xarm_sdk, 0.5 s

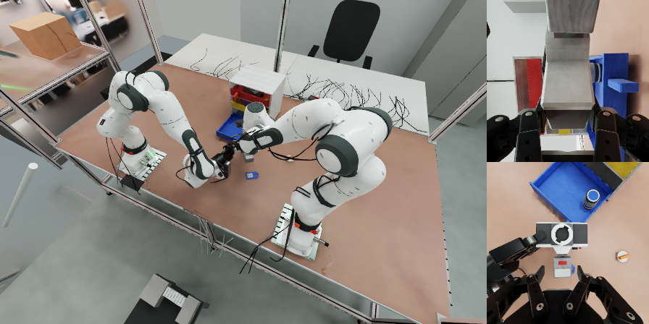R 207 -118 182, 13 12 -98, 62 -78 -2, 75. L 233 -24 132, 96 -28 -3, -3 2 -100, 43. Camera -466 -403 1069, 53 25 -81, 43 -90 0
right.set_servo_cartesian([206.8, -117.8, 181.8, -178.9, -10.1, 38.3])
right.set_gripper_position(730)
left.set_servo_cartesian([233.4, -24.0, 132.2, -91.9, 0.7, -106.2])
left.set_gripper_position(419)

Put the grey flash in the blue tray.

right.set_servo_cartesian([215.3, -112.3, 133.4, -178.6, -11.2, 39.7])
right.set_gripper_position(735)
left.set_servo_cartesian([233.5, -24.2, 132.2, -91.9, 0.8, -106.3])
left.set_gripper_position(29)
